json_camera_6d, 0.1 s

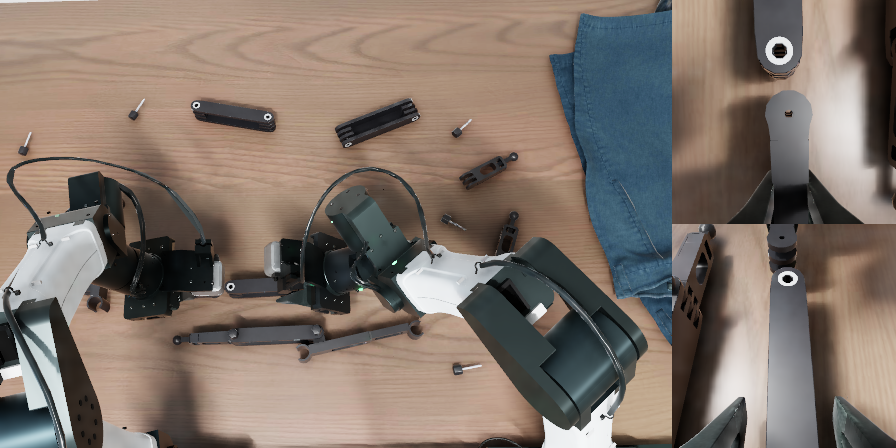R -71 86 907, -79 24 57, -4 -94 34, 41. L -209 94 901, 37 30 88, 5 94 -34, 13. Camera 907, -2 -34 -94
{"right": {"position": [-0.071, 0.086, 0.907], "rotation": [-0.612, -0.242, -0.753, -0.043, -0.941, 0.337], "gripper": 0.041}, "left": {"position": [-0.209, 0.094, 0.901], "rotation": [0.929, -0.164, -0.331, 0.046, 0.940, -0.338], "gripper": 0.013}}

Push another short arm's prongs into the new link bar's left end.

{"right": {"position": [-0.073, 0.084, 0.906], "rotation": [-0.612, -0.241, -0.753, -0.043, -0.941, 0.336], "gripper": 0.026}, "left": {"position": [-0.209, 0.094, 0.901], "rotation": [0.929, -0.162, -0.333, 0.043, 0.941, -0.337], "gripper": 0.000}}
